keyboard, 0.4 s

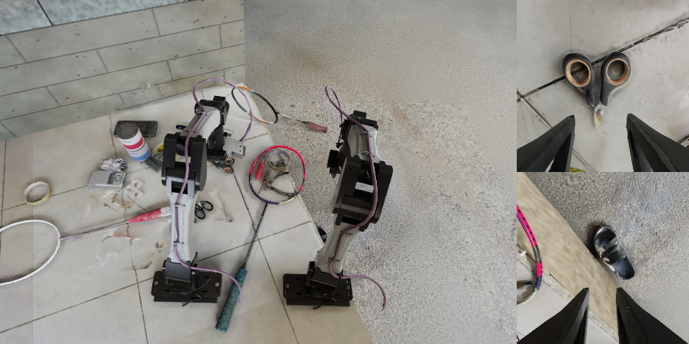R 278 872 510, 0 100 -1, 96 0 -26, 23. L -128 917 604, -2 100 -3, -4 -3 -100, 45. Camera 970, 1 86 51, 100 -2 0

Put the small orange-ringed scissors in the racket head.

R> x1 L> f1
